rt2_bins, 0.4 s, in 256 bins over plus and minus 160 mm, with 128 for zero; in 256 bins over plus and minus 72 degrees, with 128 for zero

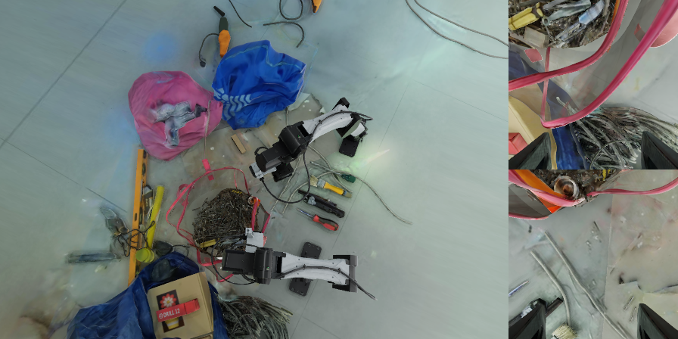R 257 55 217, 13 19 -97, 77 -64 -2, 62. L 218 383 236, 20 9 -98, -92 -33 -22, 62. Camera 195 372 1281, 11 -27 -96, -92 -39 0

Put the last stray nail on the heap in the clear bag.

0 128 128 128 128 128 128 94 128 128 128 128 128 128 93
